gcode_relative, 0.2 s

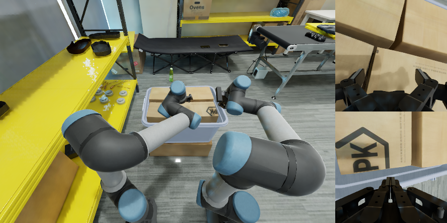R 583 -266 587, 42 4 -91, 91 -2 42, 1. L 589 -2 589, 51 -16 -84, 18 -94 29, 85. Camera -120 77 1240, 69 3 -72, 2 -100 -2

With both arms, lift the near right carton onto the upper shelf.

T1 G91 G1 X0.1 Y0.1 Z-9.6 A0.0 B0.0 C0.0 S0.0
T2 G91 G1 X0.0 Y-0.3 Z-7.8 A0.0 B0.0 C0.0 S85.0
